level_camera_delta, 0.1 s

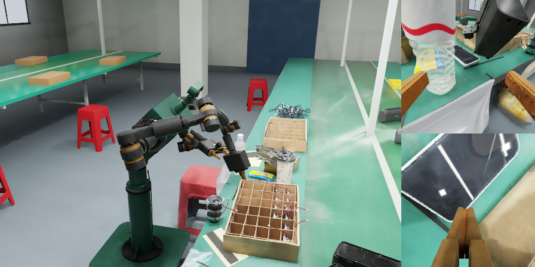R 226 851 1644, 39 89 -24, 55 -44 -71, 0. L 128 799 1818, 61 22 -76, -76 -10 -64, 72. Base. Camera 897, 0 34 94, 100 0 0

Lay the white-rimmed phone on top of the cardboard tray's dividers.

R492501508512516495500 L500500500 B500500500
